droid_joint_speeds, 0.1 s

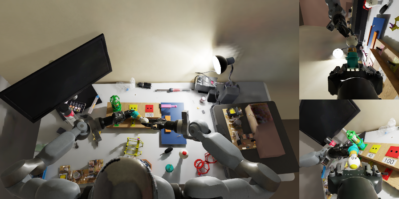R joints -46 30 -22 104 83 -25 -26, 407 -50 167, 27 90 -33, 57 -43 -70, 61. L joints 47 -38 26 -89 49 -31 -22, 467 19 159, 36 -93 -6, -9 3 -100, 34. Camera -20 -39 1305, 44 -3 -90, -2 -100 2

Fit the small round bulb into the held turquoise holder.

[-0.04, -0.16, 0.03, 0.04, -0.01, 0.03, -0.06, 0.36, 0.00, 0.00, 0.00, 0.00, 0.00, 0.00, 0.00, 1.00]
